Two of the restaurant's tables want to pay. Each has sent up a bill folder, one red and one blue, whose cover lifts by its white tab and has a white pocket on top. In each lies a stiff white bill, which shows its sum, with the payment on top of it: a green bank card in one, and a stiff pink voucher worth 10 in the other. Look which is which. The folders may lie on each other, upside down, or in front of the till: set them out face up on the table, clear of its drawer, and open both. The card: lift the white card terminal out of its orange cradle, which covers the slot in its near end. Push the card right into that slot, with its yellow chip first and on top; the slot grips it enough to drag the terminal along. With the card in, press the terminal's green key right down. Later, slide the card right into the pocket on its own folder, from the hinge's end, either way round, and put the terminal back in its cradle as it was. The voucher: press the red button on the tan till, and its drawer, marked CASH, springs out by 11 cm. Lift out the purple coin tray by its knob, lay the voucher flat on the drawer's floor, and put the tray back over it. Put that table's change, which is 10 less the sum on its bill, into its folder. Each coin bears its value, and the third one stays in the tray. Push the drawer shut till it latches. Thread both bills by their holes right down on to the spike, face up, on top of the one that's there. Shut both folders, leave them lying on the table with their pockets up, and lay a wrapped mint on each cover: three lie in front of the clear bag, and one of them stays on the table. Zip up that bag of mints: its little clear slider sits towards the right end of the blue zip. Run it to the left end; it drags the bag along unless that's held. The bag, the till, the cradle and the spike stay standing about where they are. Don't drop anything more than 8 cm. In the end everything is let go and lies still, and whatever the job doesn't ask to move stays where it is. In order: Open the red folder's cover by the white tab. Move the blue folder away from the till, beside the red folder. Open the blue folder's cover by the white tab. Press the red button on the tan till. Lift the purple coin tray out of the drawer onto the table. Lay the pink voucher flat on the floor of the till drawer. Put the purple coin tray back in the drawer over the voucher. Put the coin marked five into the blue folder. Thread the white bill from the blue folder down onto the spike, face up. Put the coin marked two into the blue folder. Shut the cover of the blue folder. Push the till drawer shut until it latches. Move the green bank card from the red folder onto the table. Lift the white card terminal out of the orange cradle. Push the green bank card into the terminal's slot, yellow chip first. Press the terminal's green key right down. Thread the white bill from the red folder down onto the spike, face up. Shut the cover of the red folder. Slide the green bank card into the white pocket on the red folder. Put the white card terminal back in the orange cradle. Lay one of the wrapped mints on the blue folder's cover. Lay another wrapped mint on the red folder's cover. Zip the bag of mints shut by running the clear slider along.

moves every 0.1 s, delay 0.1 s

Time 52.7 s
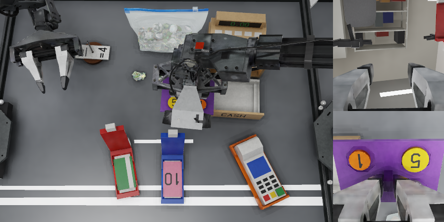C573 R513681315500600500400500507010 L437675314520516403598501521039

R470500492
R464502493
R459504492
R469514493
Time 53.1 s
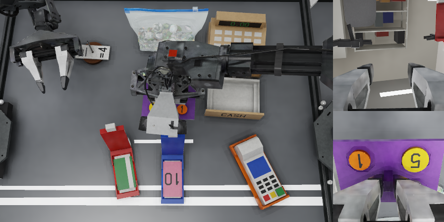C573 R500682312501600500400501507010 L437675314520516403598501521039

R481521495
R489523498
R492520499
R494512499
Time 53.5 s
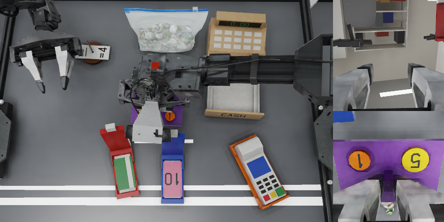C573 R495689311501600500400501506010 L437675314520516403598501521039

R497510499
R498509499
R498510499
R499509499
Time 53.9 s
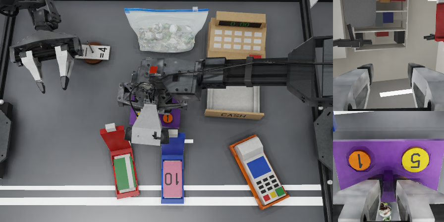C573 R494694311500600500400500506010 L437675314520516403598501521039

R499508500
R499507499
R499507500
R500507499
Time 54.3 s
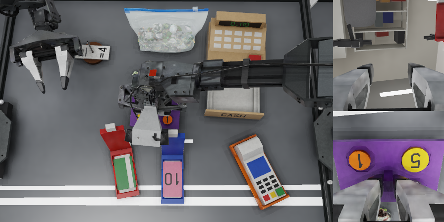C573 R493698311500600500400500506010 L437675314520516403598501521039

R499503499
hold
hold
hold
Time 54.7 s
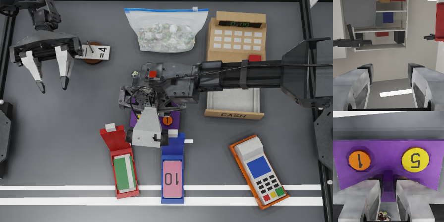C573 R493699311500600500400500506010 L437675314521516403598501521039

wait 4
R501506498
R501514495
R500512496
R501508498
R500503499
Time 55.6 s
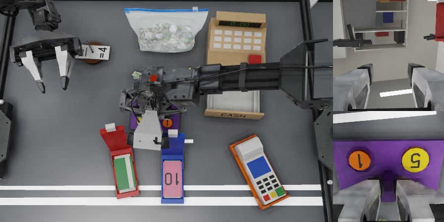C573 R493702310499600500400499506010 L437675314521516403598501521039

R500502500
R500502501500500499524
R500502501500500499524
R500503500500500499519
hold
